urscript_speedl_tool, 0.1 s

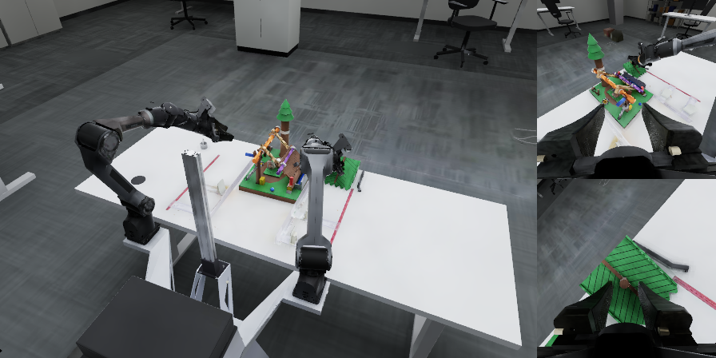R 282 855 1167, 49 76 42, 33 29 -90, 41. L -152 648 1077, 78 52 36, 42 0 -91, 60. Camera 926, 0 62 78, 100 1 0

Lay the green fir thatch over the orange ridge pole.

speedl(in_tool([-0.001, -0.002, 0.027, 0.00, 0.00, 0.00]), a=5) # right
rq_move(149) # right
speedl(in_tool([0.000, 0.000, 0.000, 0.00, 0.00, 0.00]), a=5) # left
rq_move(102) # left
